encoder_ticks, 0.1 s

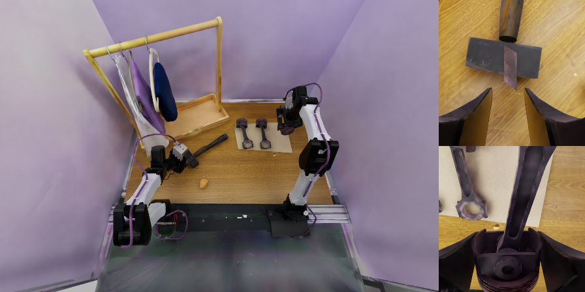R joints -4 113 107 -64 -3 -8, 428 -328 158, 35 3 -94, 8 -100 0, 70. L joints 0 61 24 -7 33 28, 262 229 72, 59 -54 -59, -67 -74 1, 40. Camera -143 40 976, 49 0 -87, -1 -100 0
2005,3336,3271,1325,2016,1962,70,2053,2741,2320,1964,2428,2365,40

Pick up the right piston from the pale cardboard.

2047,3261,3294,1282,2047,2079,30,2053,2741,2320,1964,2428,2365,40
